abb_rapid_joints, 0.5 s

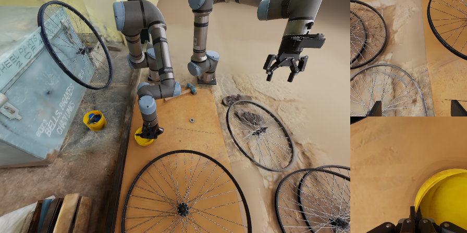R joints -72 -119 -98 -53 90 18, 627 -154 50, 0 0 -100, 1 -100 0, 3. L joints -50 -82 -93 -72 73 37, 534 405 447, 47 2 -88, 1 -100 -1, 88. Camera 1025 -19 831, -58 -1 -81, -6 100 3
T_ROB_R: MoveAbsJ [-71.5,-118.7,-98.4,-52.9,90.3,17.9], vmax, fine, tool0;
T_ROB_R: g_MoveTo 3.2;
T_ROB_L: MoveAbsJ [-49.5,-81.9,-93.5,-71.9,72.8,36.6], vmax, fine, tool0;
T_ROB_L: g_MoveTo 87.6;

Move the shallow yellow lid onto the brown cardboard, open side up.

T_ROB_R: MoveAbsJ [-71.5,-119.4,-98.7,-52.0,90.3,18.0], vmax, fine, tool0;
T_ROB_R: g_MoveTo 31.7;
